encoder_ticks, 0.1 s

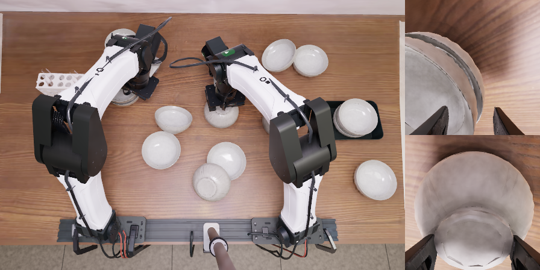R joints 25 123 96 -63 0 14, 368 -70 58, 0 0 -100, 21 -98 0, 57. L joints -14 120 94 -61 -17 10, 407 197 75, 11 28 -95, -38 -87 -30, 37. Camera 59 -4 785, 28 -1 -96, 1 -100 1
2334,3443,3138,1329,2050,2208,57,1890,3413,3114,1351,1850,2162,37

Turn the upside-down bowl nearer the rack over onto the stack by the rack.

2317,3400,3144,1313,2001,2195,16,1897,3378,3178,1274,1900,2155,38
